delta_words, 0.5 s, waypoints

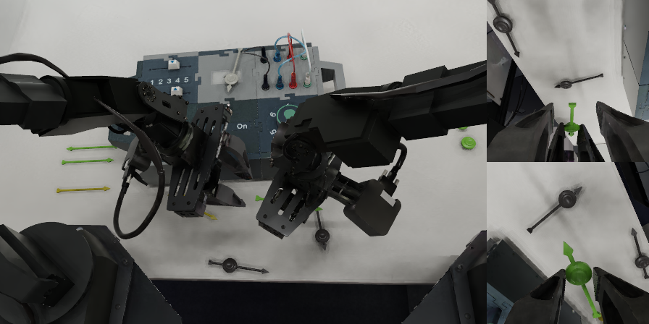R 25 593 223, -5 100 1, -55 -1 -84, 22. L -52 583 243, 47 87 -11, 23 0 97, 38. Camera 706, -8 90 44, 100 8 0

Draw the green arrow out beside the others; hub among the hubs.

R right 0 close 3 L right 34 down 14 near 10 tipaway 0 close 13
